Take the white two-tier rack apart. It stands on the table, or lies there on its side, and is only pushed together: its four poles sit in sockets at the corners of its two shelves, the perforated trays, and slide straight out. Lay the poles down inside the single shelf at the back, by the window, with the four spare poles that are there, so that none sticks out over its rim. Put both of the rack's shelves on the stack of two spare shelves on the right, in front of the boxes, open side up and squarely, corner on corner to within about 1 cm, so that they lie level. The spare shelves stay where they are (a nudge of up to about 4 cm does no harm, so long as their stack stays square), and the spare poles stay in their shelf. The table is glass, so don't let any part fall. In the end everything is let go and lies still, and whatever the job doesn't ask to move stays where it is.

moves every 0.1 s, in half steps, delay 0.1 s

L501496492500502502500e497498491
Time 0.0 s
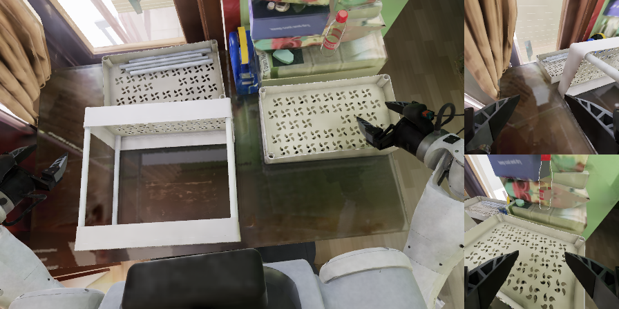C575 R577686325459559570586501550080e571672214 L380686301522558578596499473080e420675200

L506482475503508509500e491488468
L514462452506518515500e481474438
L527448433505528521500e471458416
L548440425502538527500e464442403
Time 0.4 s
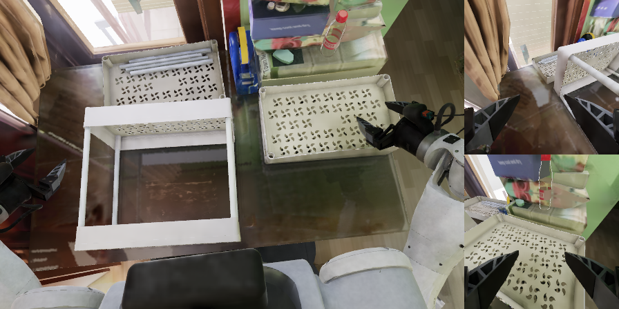C575 R577686325459559570586501550080e571672214 L386677291529557577589512457080e416668188

L575436423500546526500e461426399
L601440425498554524500e460412405
L619450427497558520500e460406417
L624460430494558511500e464406434
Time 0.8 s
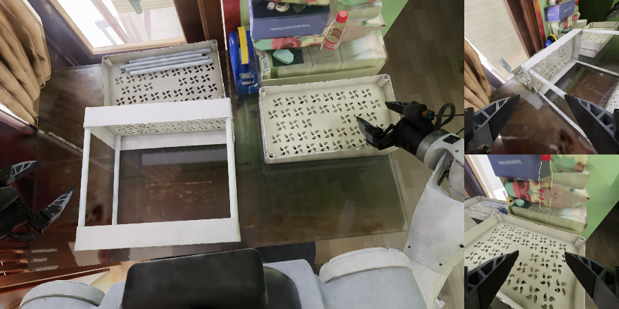C575 R577686325459559570586501550080e571672214 L405665279546561564567524430080e409655174

L615470437493552507500e467416452
L591480447493540503500e475434468
L556490464496524501500e487458482
L521498485498510502500e495482493
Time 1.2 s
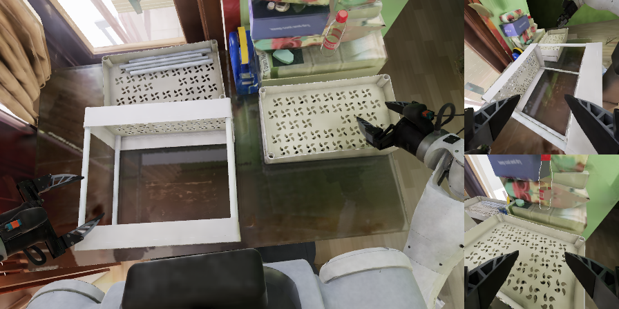C575 R577686325459559570586501550080e571672214 L424660268561564546543522412080e404642166

L505500497
hold
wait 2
L507508491496506501500e492488499
L525526468486522502500e472458498
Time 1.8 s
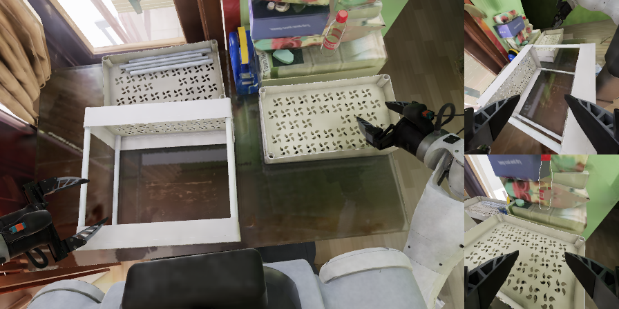C575 R577686325459559570586501550080e571672214 L425660267562565544541522411080e401638165

L548542439476540500500e453426501
L557550420470546497500e444412509
L551542417471544493500e449420516
L536526439479530495500e465448517
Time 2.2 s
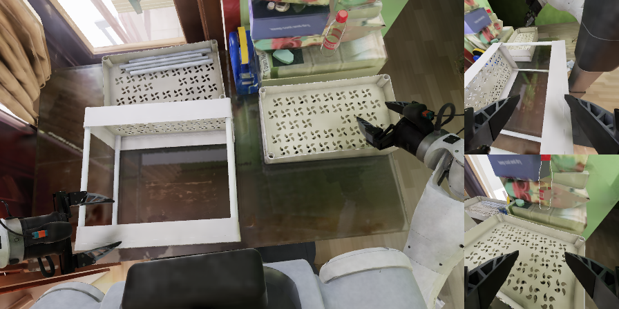C575 R577686325459559570586501550080e571672214 L435668253572569512511505401080e394627166

L512514474488510496500e485478508
L503504492
hold
hold
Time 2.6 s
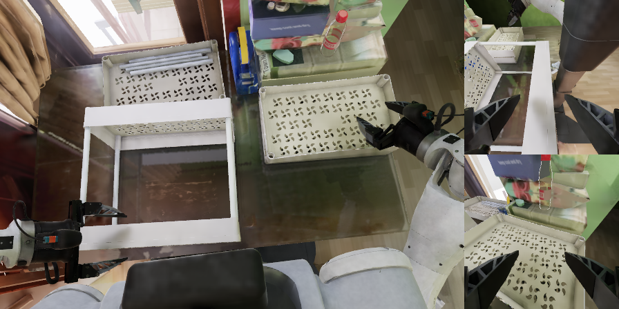C575 R577686325459559570586501550080e571672214 L437670250573568505507500400080e391621168

hold
L500512500
L500524500
L500530500
L500528500
L500528498
